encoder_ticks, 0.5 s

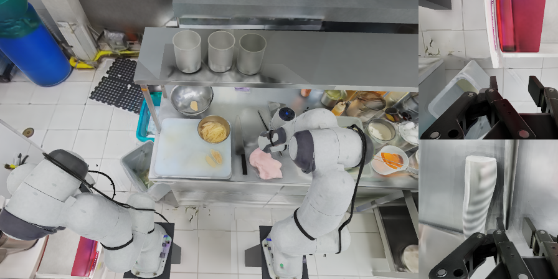R joints 3 24 -3 -136 -11 172 -11, 550 -292 21, 20 -5 -98, -36 93 -12, 29. L joints 77 10 -12 -162 14 172 51, 168 620 6, 0 0 -100, 0 100 0, 43. Camera -97 39 1218, 46 1 -89, 3 -100 1
2082,2322,2018,499,1919,4004,1919,29,2928,2161,1916,207,2205,4001,2629,43

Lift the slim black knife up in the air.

2097,2330,1999,504,1901,4007,1944,0,2928,2161,1916,207,2205,4001,2629,44
